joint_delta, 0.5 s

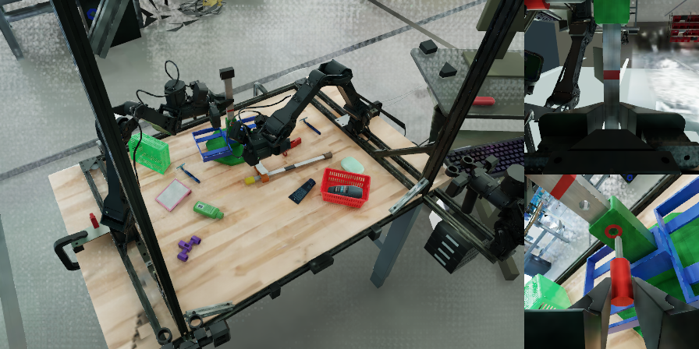R joints 8 125 89 -42 68 125, 103 -7 121, 91 20 -36, -13 -70 -70, 15. L joints 35 110 58 52 45 0, 182 -18 219, -17 -98 1, 98 -17 0, 14. Camera -791 462 1036, 57 -36 -74, -53 -85 0

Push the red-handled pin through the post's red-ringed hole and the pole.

R500500500500500500485 L499535484551499500486
